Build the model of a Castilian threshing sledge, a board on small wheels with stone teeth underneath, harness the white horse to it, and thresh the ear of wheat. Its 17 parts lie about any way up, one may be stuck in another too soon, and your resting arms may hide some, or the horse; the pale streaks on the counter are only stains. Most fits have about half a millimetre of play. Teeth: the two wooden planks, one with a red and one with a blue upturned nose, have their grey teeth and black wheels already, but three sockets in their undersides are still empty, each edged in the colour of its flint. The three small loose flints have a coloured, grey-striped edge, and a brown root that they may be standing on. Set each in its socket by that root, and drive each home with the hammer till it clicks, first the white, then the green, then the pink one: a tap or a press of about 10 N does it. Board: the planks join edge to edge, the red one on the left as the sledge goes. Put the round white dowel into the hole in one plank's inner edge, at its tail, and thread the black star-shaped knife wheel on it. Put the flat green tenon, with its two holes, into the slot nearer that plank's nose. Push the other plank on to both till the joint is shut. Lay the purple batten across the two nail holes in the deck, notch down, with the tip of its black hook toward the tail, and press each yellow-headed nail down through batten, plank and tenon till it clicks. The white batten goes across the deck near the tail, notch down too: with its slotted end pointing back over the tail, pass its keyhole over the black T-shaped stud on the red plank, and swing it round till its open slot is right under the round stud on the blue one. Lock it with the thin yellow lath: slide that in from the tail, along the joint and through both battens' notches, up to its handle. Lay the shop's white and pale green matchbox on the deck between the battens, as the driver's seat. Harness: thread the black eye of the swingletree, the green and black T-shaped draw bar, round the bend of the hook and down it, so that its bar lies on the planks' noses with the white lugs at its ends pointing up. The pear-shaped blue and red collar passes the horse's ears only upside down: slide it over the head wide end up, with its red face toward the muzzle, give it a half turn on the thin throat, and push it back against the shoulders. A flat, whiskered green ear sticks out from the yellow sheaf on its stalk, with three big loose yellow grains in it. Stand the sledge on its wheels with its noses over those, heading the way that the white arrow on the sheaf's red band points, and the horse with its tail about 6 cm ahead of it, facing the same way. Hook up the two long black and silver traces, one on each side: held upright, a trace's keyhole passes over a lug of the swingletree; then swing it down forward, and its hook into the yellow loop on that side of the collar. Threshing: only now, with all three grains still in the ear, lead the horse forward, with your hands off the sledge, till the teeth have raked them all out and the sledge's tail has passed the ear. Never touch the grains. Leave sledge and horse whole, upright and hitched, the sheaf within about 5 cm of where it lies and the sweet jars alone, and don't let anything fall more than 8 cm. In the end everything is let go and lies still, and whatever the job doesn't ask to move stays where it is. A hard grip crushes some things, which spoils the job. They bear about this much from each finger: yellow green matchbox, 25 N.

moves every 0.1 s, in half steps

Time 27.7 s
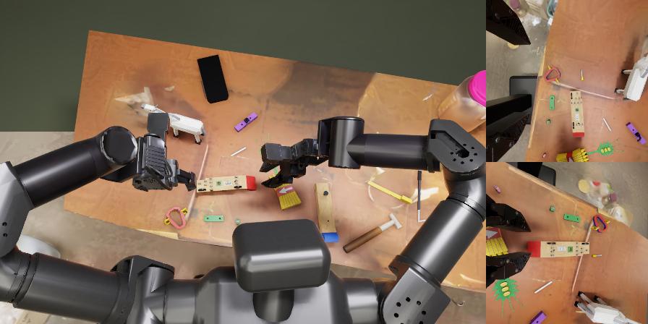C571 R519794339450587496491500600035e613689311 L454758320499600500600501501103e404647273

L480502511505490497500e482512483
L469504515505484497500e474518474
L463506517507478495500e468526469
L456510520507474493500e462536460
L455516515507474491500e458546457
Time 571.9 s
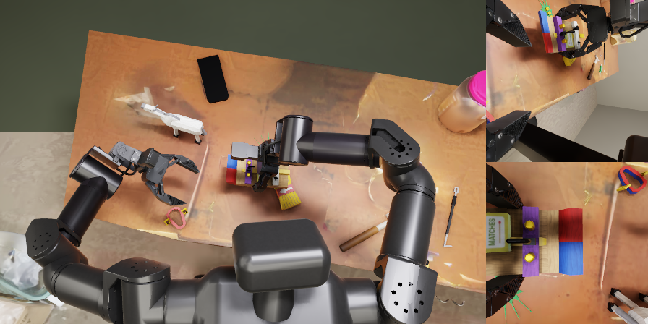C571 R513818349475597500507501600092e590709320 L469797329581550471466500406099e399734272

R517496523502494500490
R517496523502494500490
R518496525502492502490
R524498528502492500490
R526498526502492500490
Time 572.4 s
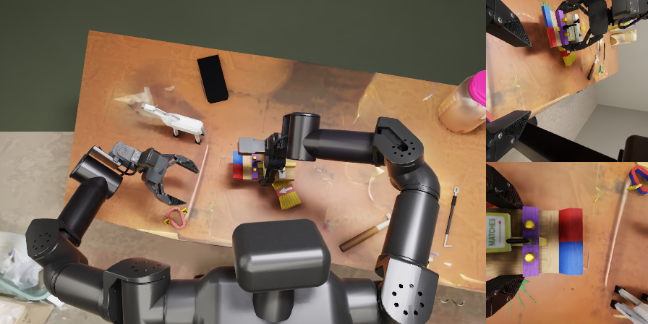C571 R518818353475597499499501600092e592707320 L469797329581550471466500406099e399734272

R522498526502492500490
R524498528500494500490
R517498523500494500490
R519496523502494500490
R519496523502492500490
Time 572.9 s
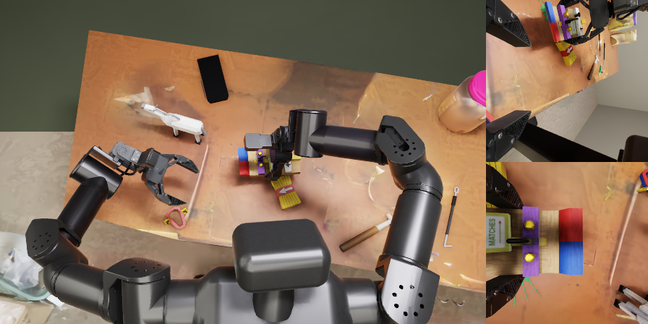C571 R523818358475597497492501600092e593706319 L469797329581550471466500406099e399734272

R524498528502492500490
R524498528502492500490
R524498526502494500490
R522498526500494500490
R519496521500494500490
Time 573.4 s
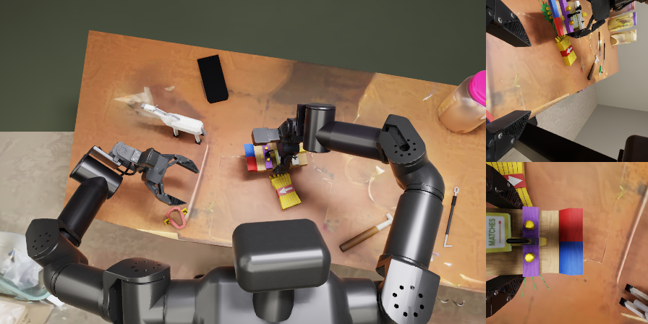C571 R528819363475597495486501599092e594705319 L469797329581550471466500406099e399734272

R519498523502494500490
R517496521502492502490
R524498526502492500490
R525500524500492500490
R523500522500492500490
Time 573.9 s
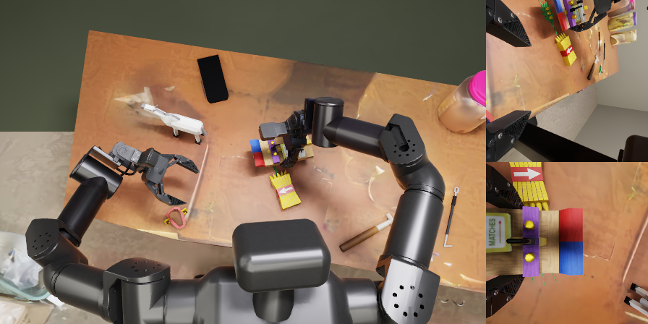C571 R534819368475597494478501598092e594706319 L469797329581550471466500406099e399734272

R517500519500492500490
R513500518500494500490
R508500511
R509500509502496500490
R509500509500494500490
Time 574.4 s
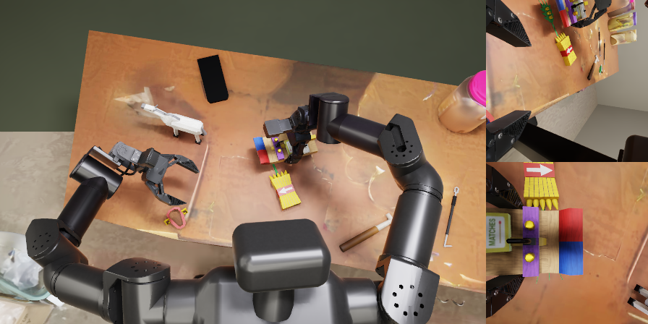C571 R537819371475597493474501597092e594707319 L469797329581550471466500406099e399734272

R512500514500496500490
R510498514502496500490
R509498509500494500490
R507498509
R507500509500496500490
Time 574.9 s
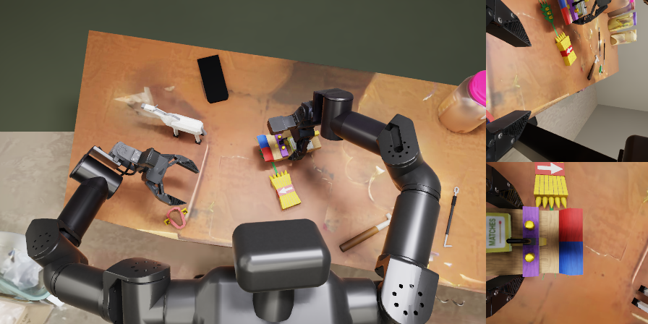C571 R539820373476597492471501596092e593708319 L469797329581550471466500406099e399734272

R505500507
R505500507
R505498507502496500490
R503498507
R505498507
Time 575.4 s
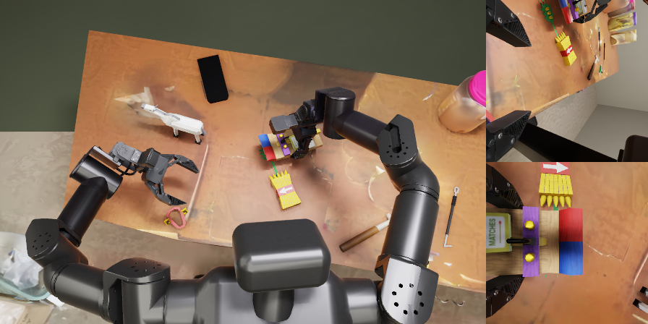C571 R541820375476597492469500595092e592709319 L469797329581550471466500406099e399734272

R505498507500498500490
R503498507500496500490
R503498507
R505498507500496500490
R505498507
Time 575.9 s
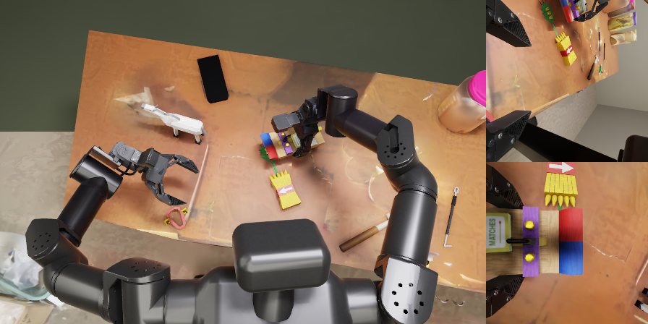C571 R543820376476597491467501594092e591710319 L469797329581550471466500406099e399734272

R503500507
R503500505500498502490
hold
R499496504
R496496501
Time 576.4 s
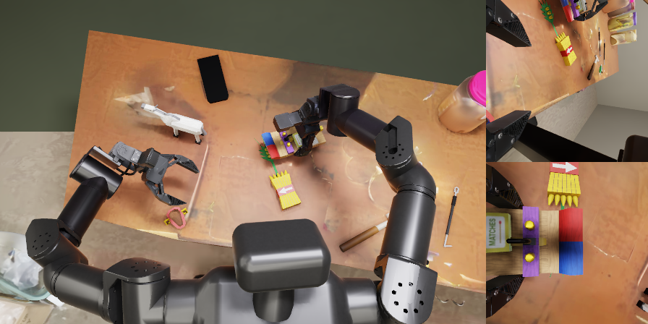C571 R544820377476597490466501594092e591711319 L469797329581550471466500406099e399734272

R496496501
R498496502
R498496502
R498496502
R498496502
R498496502
R498496502
R498496502
R498498502
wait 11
R500506502
R502514502
R503520496
R501516494
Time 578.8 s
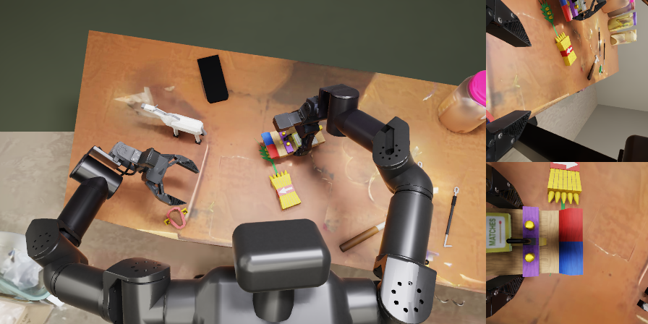C571 R543822378475597491466500594092e590712319 L469797329581550471466500406099e399734272

R501514496
R501516496
R501518494
R501516496
R501514496
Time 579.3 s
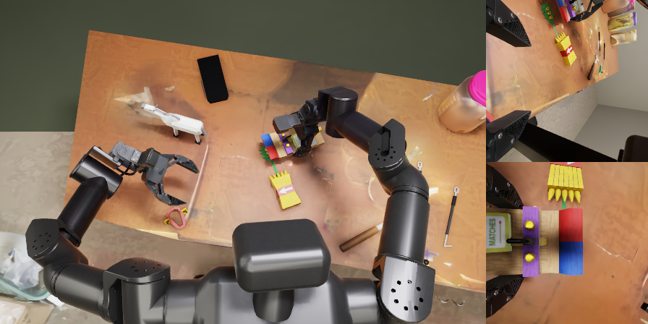C571 R543825378475597491466500594092e588715319 L469797329581550471466500406099e399734272

R501512496
R501512496
R501512496
R501512496
R501512496
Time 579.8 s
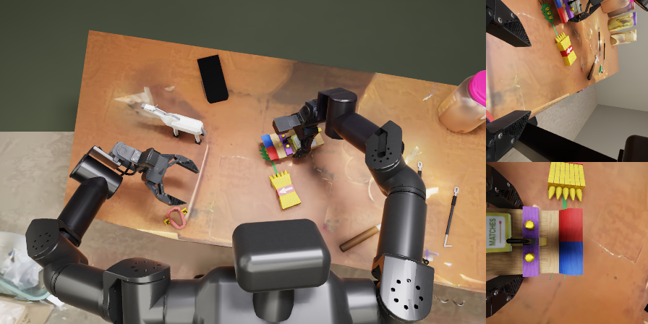C571 R543827378475597491466500594092e587716318 L469797329581550471466500406099e399734272

R501512496
R501512496
R501508496
R501508496
R501510496
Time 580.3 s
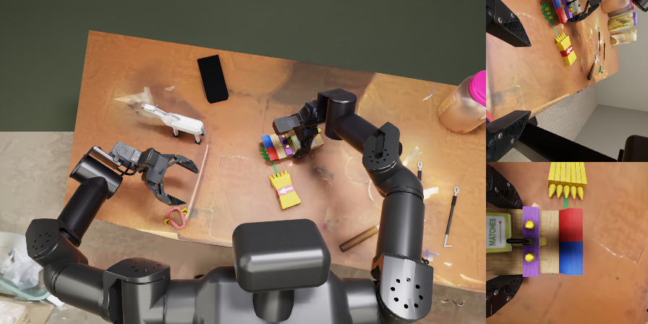C571 R543828378475597491466500594092e586718318 L469797329581550471466500406099e399734272

R501510496
R501510496
R501510496
R501508494
R501506494
